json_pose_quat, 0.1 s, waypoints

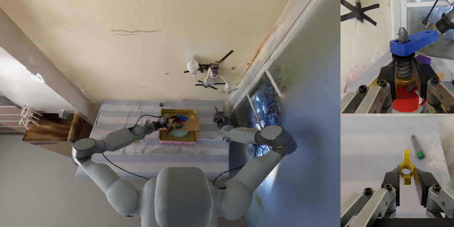R 601 -327 72, 70 0 -71, -1 -100 0, 21. L 519 -15 213, 42 -89 -17, -90 -43 0, 20. Camera 36 25 1293, 43 1 -90, 0 -100 -1
{"right": {"position": [0.601, -0.327, 0.072], "rotation": [0.000, 0.925, -0.005, 0.379], "gripper": 0.021}, "left": {"position": [0.519, -0.015, 0.213], "rotation": [0.344, 0.647, -0.410, 0.543], "gripper": 0.020}}

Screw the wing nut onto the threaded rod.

{"right": {"position": [0.614, -0.295, 0.110], "rotation": [-0.048, 0.917, 0.112, 0.380], "gripper": 0.006}, "left": {"position": [0.519, -0.015, 0.214], "rotation": [0.345, 0.646, -0.410, 0.544], "gripper": 0.004}}
